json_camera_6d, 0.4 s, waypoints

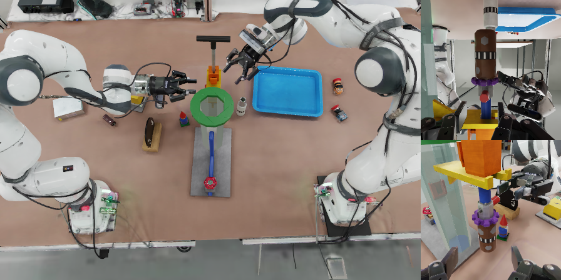R 82 -262 1070, -68 69 26, -63 -73 28, 70. L -67 -218 1035, 100 2 -3, 3 -93 37, 41. Camera 1120, -2 -37 -93
{"right": {"position": [0.082, -0.262, 1.070], "rotation": [-0.382, -0.029, -0.924, -0.628, -0.725, 0.282], "gripper": 0.070}, "left": {"position": [-0.067, -0.218, 1.035], "rotation": [0.017, 0.368, 0.930, 0.033, -0.930, 0.367], "gripper": 0.041}}

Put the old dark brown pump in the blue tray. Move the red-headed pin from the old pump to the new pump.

{"right": {"position": [0.074, -0.255, 1.083], "rotation": [-0.367, -0.027, -0.930, -0.666, -0.690, 0.283], "gripper": 0.070}, "left": {"position": [-0.067, -0.217, 1.036], "rotation": [0.016, 0.369, 0.929, 0.027, -0.929, 0.368], "gripper": 0.040}}
